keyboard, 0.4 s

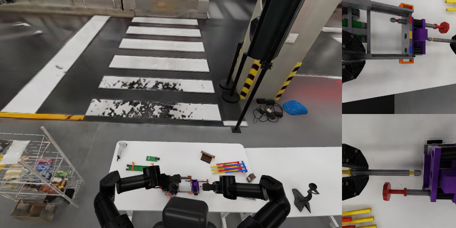R 378 1340 517, 0 93 38, 2 -38 93, 11. L 78 1311 476, 51 86 -1, -2 0 -100, 12. Camera 1398, 2 72 69, 100 -3 0

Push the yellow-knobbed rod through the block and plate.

R> a5 r1 w1 x11 L> x12
